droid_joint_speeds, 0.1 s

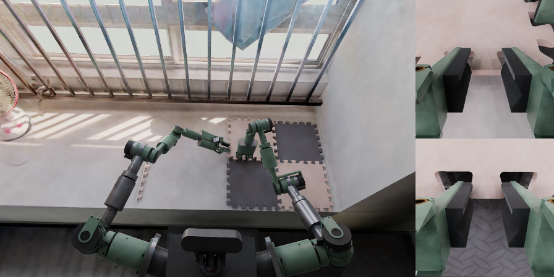R joints 154 -94 -87 -56 8 117 20, 547 -171 45, -1 2 -100, -1 -100 -2, 21. L joints -2 92 86 -39 -76 -62 -59, 616 -75 48, -1 -83 -56, -100 1 1, 25. Camera -107 -1 1380, 51 3 -86, 4 -100 -1

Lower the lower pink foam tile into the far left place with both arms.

[-0.02, 0.00, -0.01, 0.00, -0.01, -0.03, 0.00, 1.00, 0.05, -0.01, -0.01, 0.04, 0.00, 0.00, 0.03, 1.00]
